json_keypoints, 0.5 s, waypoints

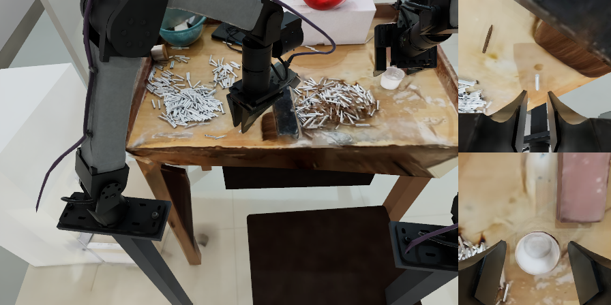R 430 -258 39, 63 8 -77, 12 -99 -1, 74. L 243 86 22, -5 4 -100, -70 -71 1, 24. Camera -253 2 559, 60 15 -79, 14 -99 -8
{"right": {"points": [353.7, -267.8, 131.4, 424.3, -211.2, 39.5, 435.5, -304.6, 38.8]}, "left": {"points": [248.4, 81.0, 142.0, 227.3, 70.0, 22.3, 258.1, 101.2, 22.1]}}

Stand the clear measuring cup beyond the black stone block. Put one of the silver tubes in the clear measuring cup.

{"right": {"points": [350.0, -268.4, 122.5, 420.0, -212.3, 30.1, 430.9, -305.2, 29.3]}, "left": {"points": [252.4, 76.2, 128.2, 236.0, 62.1, 8.3, 265.8, 92.7, 8.2]}}
